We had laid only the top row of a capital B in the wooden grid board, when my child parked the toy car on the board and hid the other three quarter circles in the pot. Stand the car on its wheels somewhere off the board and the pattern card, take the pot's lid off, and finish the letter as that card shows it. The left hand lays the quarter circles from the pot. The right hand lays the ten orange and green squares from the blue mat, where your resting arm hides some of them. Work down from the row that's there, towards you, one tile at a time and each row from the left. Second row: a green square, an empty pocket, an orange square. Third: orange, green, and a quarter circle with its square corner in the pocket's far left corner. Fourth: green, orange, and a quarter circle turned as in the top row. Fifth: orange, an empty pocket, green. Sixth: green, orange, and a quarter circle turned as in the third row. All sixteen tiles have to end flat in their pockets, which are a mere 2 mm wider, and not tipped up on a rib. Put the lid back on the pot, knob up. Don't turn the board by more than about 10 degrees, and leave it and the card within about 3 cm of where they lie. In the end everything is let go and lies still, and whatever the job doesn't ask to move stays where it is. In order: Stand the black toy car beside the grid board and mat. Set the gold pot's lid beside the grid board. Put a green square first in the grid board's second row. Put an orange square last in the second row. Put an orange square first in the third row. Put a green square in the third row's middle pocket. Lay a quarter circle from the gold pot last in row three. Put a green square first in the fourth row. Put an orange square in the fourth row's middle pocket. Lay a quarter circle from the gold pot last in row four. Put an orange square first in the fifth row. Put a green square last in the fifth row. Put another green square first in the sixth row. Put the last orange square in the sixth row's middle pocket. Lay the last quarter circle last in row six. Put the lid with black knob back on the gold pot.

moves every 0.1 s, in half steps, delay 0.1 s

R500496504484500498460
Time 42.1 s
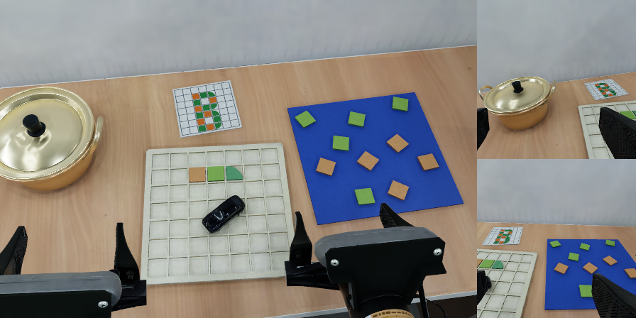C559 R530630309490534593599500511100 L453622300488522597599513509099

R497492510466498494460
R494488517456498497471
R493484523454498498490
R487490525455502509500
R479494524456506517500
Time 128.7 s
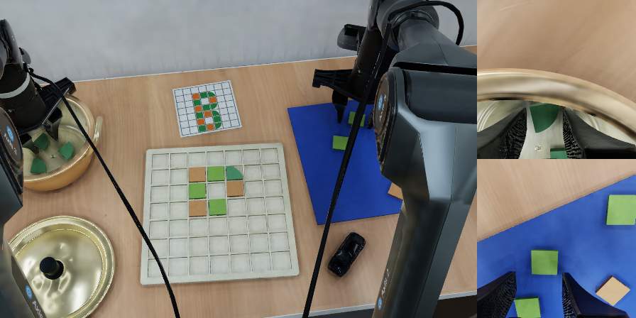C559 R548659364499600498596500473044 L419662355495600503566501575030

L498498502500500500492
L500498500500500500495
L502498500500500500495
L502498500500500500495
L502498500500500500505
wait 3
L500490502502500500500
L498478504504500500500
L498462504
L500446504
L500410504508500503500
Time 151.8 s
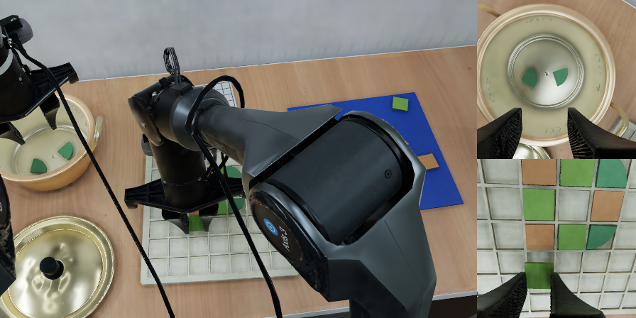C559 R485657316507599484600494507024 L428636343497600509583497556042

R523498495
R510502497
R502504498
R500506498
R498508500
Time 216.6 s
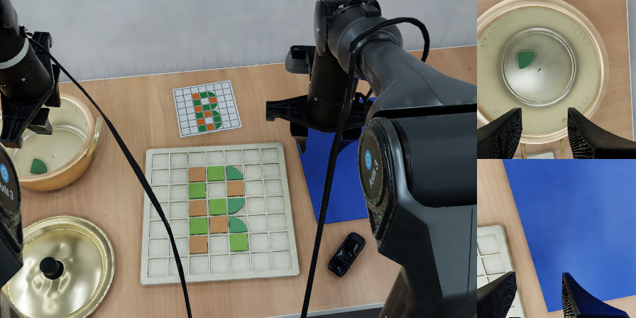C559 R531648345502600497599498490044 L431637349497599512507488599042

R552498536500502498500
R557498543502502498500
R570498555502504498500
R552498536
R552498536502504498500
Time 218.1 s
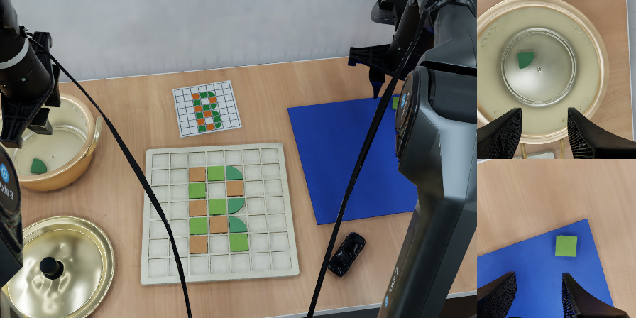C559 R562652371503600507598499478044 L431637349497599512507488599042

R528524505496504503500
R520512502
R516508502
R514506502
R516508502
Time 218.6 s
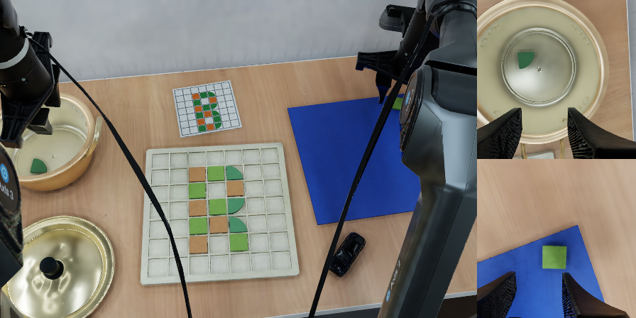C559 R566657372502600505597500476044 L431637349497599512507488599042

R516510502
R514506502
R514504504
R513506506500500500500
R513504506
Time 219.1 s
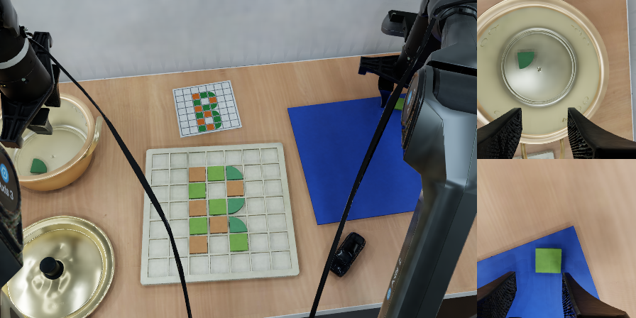C559 R567659372501600504597500476044 L431637349497599512507488599042

R509500505
R508496503
R508494501
R506494501
R506496501
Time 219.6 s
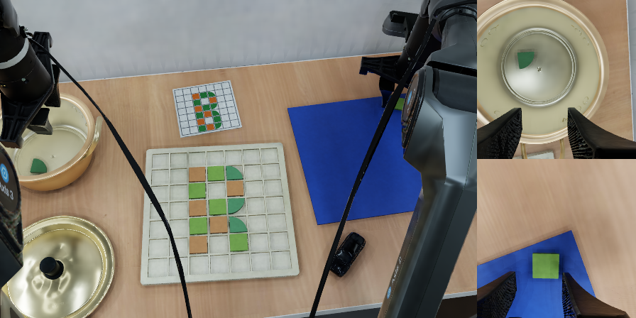C559 R568660372501600504597500476044 L431637349497599512507488599042

R506496499
R506496499
R506496501
R506496501
R506496499
R506496499
R506496499
R506494499
R508494499
R508496499
R508502501
R508506503
R505510505
R505510507
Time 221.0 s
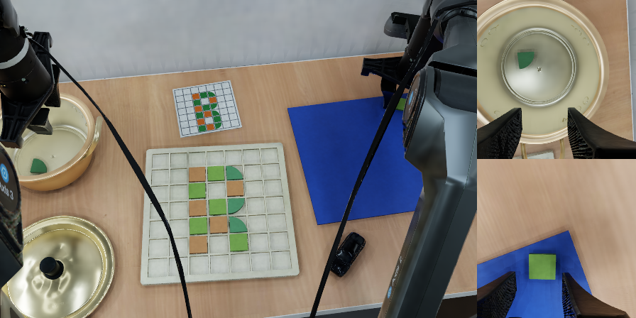C559 R568661372501600503597500476044 L431637349497599512507488599042

R507510509
R507504509
R505500509
R505498507
R505498505
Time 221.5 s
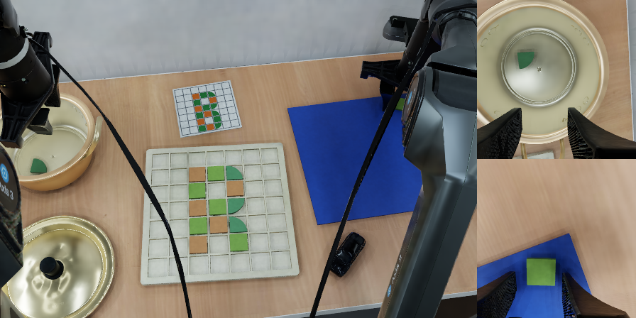C559 R569663373501600503597500476044 L431637349497599512507488599042

R505498505
R505498505
R505498505
R503498504
R503498504
R503498504
R503498504
R504498502
R504498502
R502498502
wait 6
R502498502500500500473
R502498502500500500473
R502500500500500500486
R500502496498500500494
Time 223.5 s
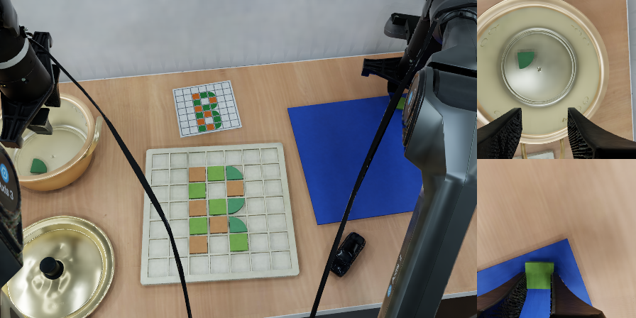C559 R569662374501600504597500476024 L431637349497599512507488599042

R500502496498500500494
R500502496498500500494
R500502496498500500504
R500502496
R500502496
R500502496
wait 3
R500492500502500500500
R500482502
R500464502506500499500
R500448502508500497500
R480452483504498498500
R457468459500496500500
R438484442494494499500
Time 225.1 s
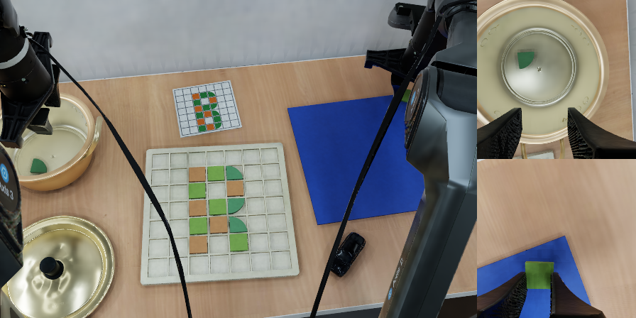C559 R569656372502600507597500476024 L431637349497599512507488599042

R449494458496496500500
R450494464500496498500
R449492458502494496500
R442492447502494496500
R458492463502496496500
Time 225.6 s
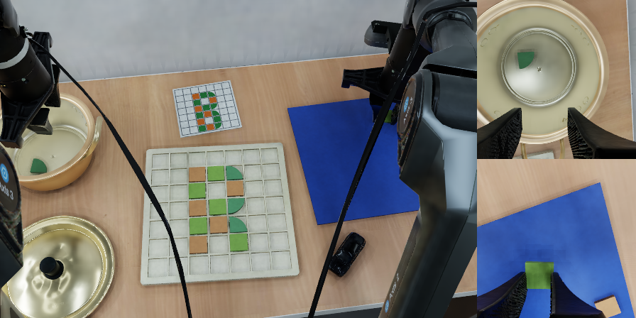C559 R557655361501600502598500479024 L431637349497599512507488599042

R454494464502494496500
R449494458502494496500
R442496447502494496500
R456496461502494496500
R454496460502494496500
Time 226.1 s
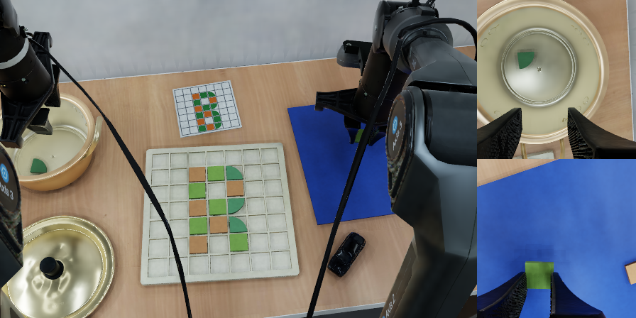C559 R545655350502600501599498483024 L431637349497599512507488599042

R449496456502494496500
R442496445502494496500
R456496461
R456496461502496498500
R451498456502494498500
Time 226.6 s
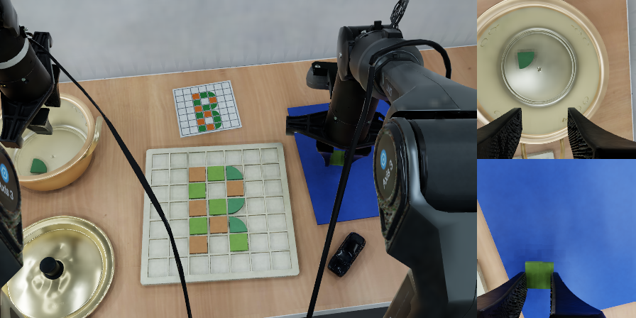C559 R536654341503600500599497487024 L431637349497599512507488599042

R442500445500494498500
R456498461500494498500
R457498459
R451498454502494496500
R442500443500494496500
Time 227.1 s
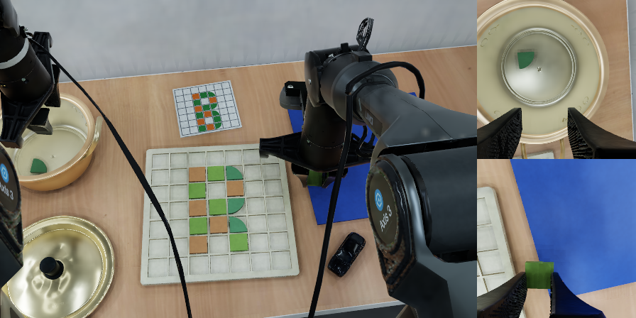C559 R527654331504600499599496490024 L431637349497599512507488599042

R457500459
R457500459502496498500
R451500452502494498500
R443500441500494498500
R457500457
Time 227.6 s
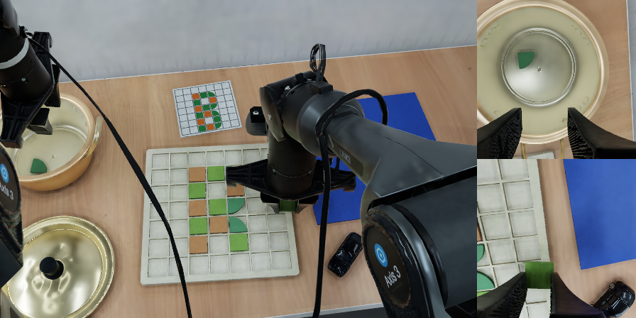C559 R516654321505600498600495494024 L431637349497599512507488599042

R459500457500496498500
R452500450
R443500439500494498500
R459500453
R459502453498496500500
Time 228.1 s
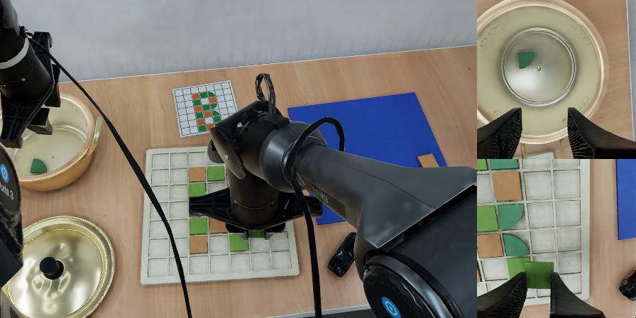C559 R505654311506600499600494498024 L431637349497599512507488599042

R454502446
R443502435498496500500
R458500449
R460500447496498498500
R456500444496498498500
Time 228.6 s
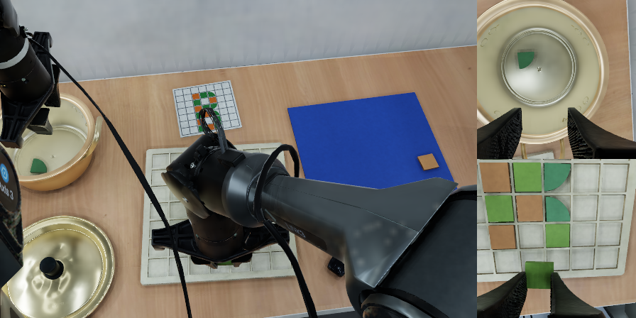C559 R495654301506600499600494502024 L431637349497599512507488599042

R451500442
R455500452496498500500
R472508484
R487514508496496500500
R493518521
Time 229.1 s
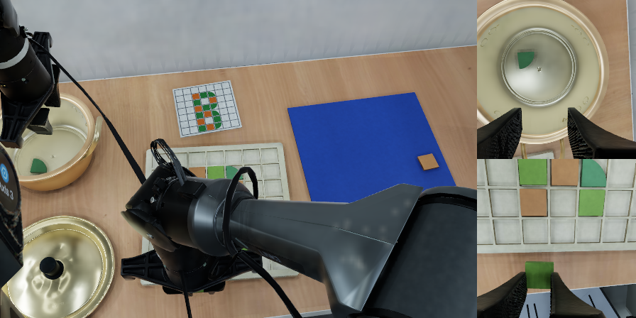C559 R487655293508600497600492504024 L431637349497599512507488599042

R493516525498494500500
R494510519
R492506517
R492506517
R492508517
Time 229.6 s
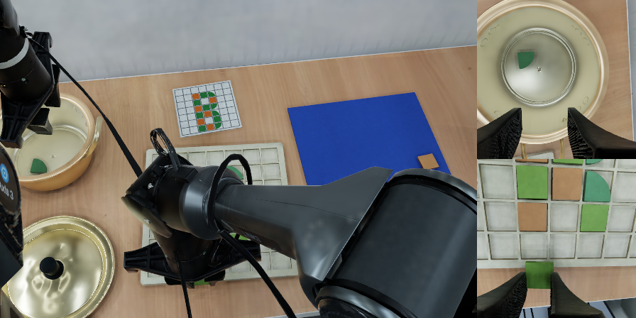C559 R487657297509599495599491506024 L431637349497599512507488599042

R494508515
R494508515
R492508517
R492506513
R493502509
